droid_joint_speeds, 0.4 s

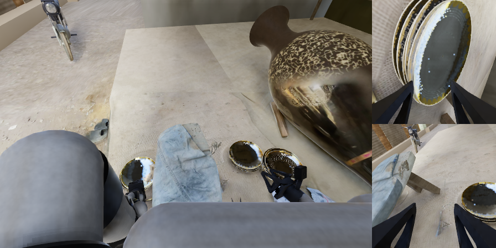R joints 45 37 17 -110 39 -9 -40, 389 -271 317, 86 47 -19, 40 -86 -31, 51. L joints 2 0 32 -34 74 11 -18, 429 307 96, 73 17 -66, 64 15 75, 49. Torso joints 221. Base. Camera 62 61 943, 69 0 -72, 0 -100 0

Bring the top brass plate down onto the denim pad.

[0.03, 0.02, 0.03, -0.07, 0.03, 0.04, 0.02, 0.42, -0.02, 0.00, 0.00, 0.00, 0.01, 0.00, 0.02, 0.43, -0.016, 0.000, 0.000, 0.000]
